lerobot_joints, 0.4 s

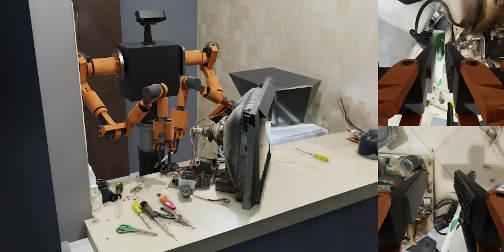R joints 151 -101 -103 -75 8 134 64, 463 -129 116, 4 0 -100, -66 -75 -2, 33. L joints 29 102 -29 -89 130 -104 -23, 355 -32 112, 14 -26 -95, 85 52 -2, 10. Camera 1911 -775 860, -83 44 -34, 47 88 0
{"right_j1.pos": 150.5, "right_j2.pos": -101.2, "right_j3.pos": -103.3, "right_j4.pos": -75.4, "right_j5.pos": 7.8, "right_j6.pos": 134.1, "right_j7.pos": 63.5, "right_grip.pos": 46, "left_j1.pos": 28.8, "left_j2.pos": 101.5, "left_j3.pos": -29.2, "left_j4.pos": -89.3, "left_j5.pos": 130.3, "left_j6.pos": -104.1, "left_j7.pos": -22.8, "left_grip.pos": 14}

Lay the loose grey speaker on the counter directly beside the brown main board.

{"right_j1.pos": 159.5, "right_j2.pos": -99.9, "right_j3.pos": -109.6, "right_j4.pos": -50.1, "right_j5.pos": 13.3, "right_j6.pos": 112.3, "right_j7.pos": 42.7, "right_grip.pos": 93, "left_j1.pos": 31.3, "left_j2.pos": 88.2, "left_j3.pos": -37.9, "left_j4.pos": -104.2, "left_j5.pos": 120.2, "left_j6.pos": -112.1, "left_j7.pos": -21.1, "left_grip.pos": 0}
